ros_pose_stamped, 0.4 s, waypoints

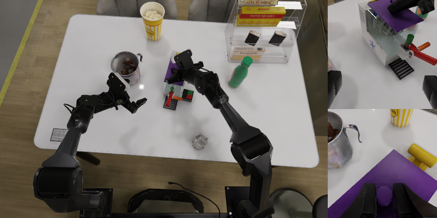R 520 5 185, 63 42 -65, 55 -83 0, 16. L 399 167 201, 58 -62 -53, -73 -69 0, 89. Camera 13 40 978, 38 1 -92, 6 -100 1
right_pose: {position: {x: 0.5203, y: 0.0052, z: 0.1854}, orientation: {x: -0.869, y: -0.261, z: -0.401, w: 0.123}}
right_gripper: {position: 0.0157}
left_pose: {position: {x: 0.3987, y: 0.1669, z: 0.2012}, orientation: {x: 0.803, y: -0.346, z: 0.445, w: 0.191}}
left_gripper: {position: 0.0892}

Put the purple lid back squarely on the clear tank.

right_pose: {position: {x: 0.5209, y: 0.0067, z: 0.1789}, orientation: {x: -0.870, y: -0.262, z: -0.399, w: 0.124}}
right_gripper: {position: 0.0001}
left_pose: {position: {x: 0.3987, y: 0.1670, z: 0.2011}, orientation: {x: 0.804, y: -0.345, z: 0.444, w: 0.192}}
left_gripper: {position: 0.0896}
